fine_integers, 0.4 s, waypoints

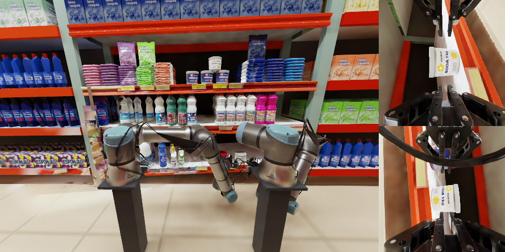R 492 -432 -314, 98 8 -18, 19 -8 98, 16. L 546 -300 -311, 87 -45 -20, -18 9 -98, 15. Camera -559 14 277, 97 4 -25, 4 -100 -2
49248,-43167,-31371,13796,13552,12344,1576,54636,-29986,-31115,-10637,17290,-14137,1492

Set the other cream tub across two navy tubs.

49313,-43441,-31756,13770,13548,12335,1508,54763,-30211,-31412,-10666,17349,-14080,1547
